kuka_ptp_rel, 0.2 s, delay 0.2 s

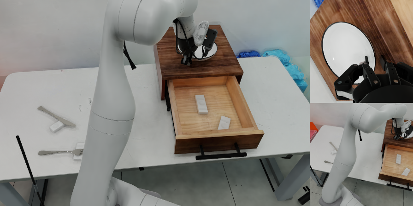R joints 64 94 268 76 187 -39 -97, 702 79 170, 48 -4 -87, -87 6 -49, 34. Camera -194 -88 858, 64 23 -73, 35 -94 0

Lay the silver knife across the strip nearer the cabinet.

PTP_REL {A1 0.28, A2 0.01, A3 0.01, A4 0.07, A5 0.00, A6 -0.02, A7 0.01}
GRIP(35.1)
